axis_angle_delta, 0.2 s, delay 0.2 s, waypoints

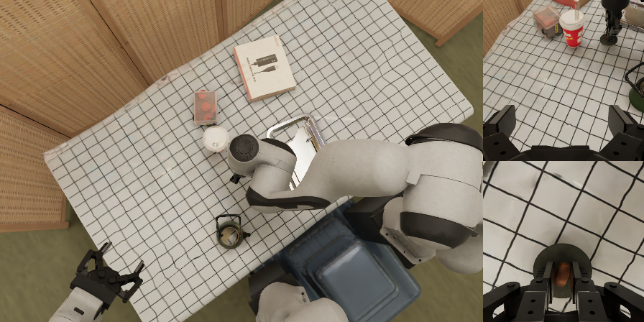R 435 108 58, -2 1 -100, -45 89 2, 15. L 392 493 305, 38 -61 -69, -90 -43 -11, 85. Camera 318 198 1198, 12 -9 -99, -55 -83 0

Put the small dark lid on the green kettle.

right position: -4.0 3.3 5.5; rotation: 0.30 0.16 0.94 10.1; gripper: 0.0
left position: 0.0 0.0 0.0; rotation: 0.25 0.95 -0.20 0.5
